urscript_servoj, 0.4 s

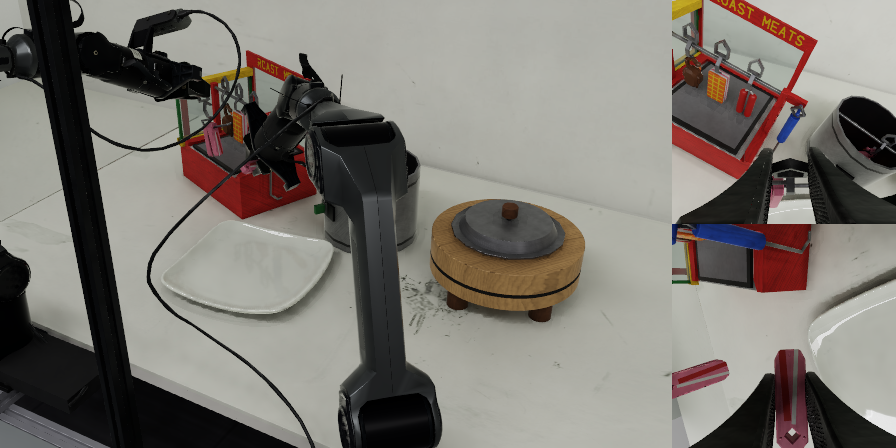R joints 42 117 -100 21 35 51, 378 119 175, 33 62 -71, -21 -68 -70, 17. L joints -9 70 -54 -12 18 -8, 380 231 278, 86 -18 -48, -2 -95 32, 21. Camera -546 -541 711, 76 42 -50, 49 -87 0
servoj([0.7319, 2.0458, -1.7444, 0.3742, 0.6180, 0.8861]) # right
rq_move(211) # right
servoj([-0.1638, 1.2156, -0.9470, -0.2107, 0.3068, -0.1425]) # left
rq_move(202) # left

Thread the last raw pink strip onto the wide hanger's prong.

servoj([0.6528, 2.0280, -1.7567, 0.7508, 0.5354, 0.8016]) # right
rq_move(255) # right
rq_move(255) # left
